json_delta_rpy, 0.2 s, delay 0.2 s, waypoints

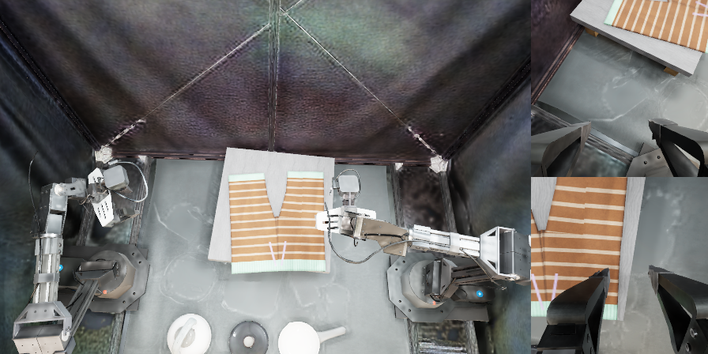R 141 -182 214, 41 8 -91, 9 -99 -5, 37. L 162 371 246, 24 -51 -82, -91 -42 0, 60. Camera -211 2 1234, 42 1 -91, 3 -100 0

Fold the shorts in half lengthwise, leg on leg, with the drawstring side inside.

{"right": {"position": {"x": 0.1, "y": -0.7, "z": 3.9}, "rotation": {"roll": 0.5, "pitch": -0.2, "yaw": 0.2}}, "left": {"position": {"x": 2.1, "y": -1.2, "z": -1.1}, "rotation": {"roll": -0.9, "pitch": 0.5, "yaw": 0.1}, "grip": 1.00}}
